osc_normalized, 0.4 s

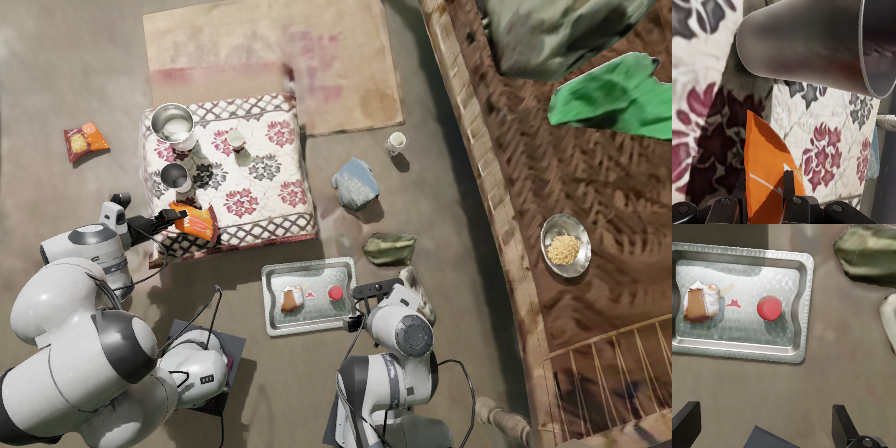R 259 -138 381, 0 0 -100, 46 -89 0, 88. L 377 437 208, 57 -52 -64, 48 -42 77, 23. Camera 289 115 1386, 17 -10 -98, 28 -95 15

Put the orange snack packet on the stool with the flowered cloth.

[0.000, 0.000, 0.000, 0.000, 0.000, 0.000, -0.99, 0.000, 0.001, -0.067, 0.000, 0.000, 0.000, 1.00]
